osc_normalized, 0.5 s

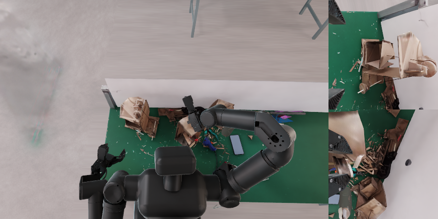R 402 -153 397, 48 -13 -87, 29 -91 30, 36. L 274 325 251, 79 -23 -56, -29 -96 -2, 108. Camera -106 33 1394, 49 0 -87, 1 -100 0

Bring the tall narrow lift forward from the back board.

[0.052, 0.300, -0.348, 0.000, 0.001, 0.001, 0.46, 0.000, 0.000, 0.000, 0.000, 0.000, 0.000, -1.00]
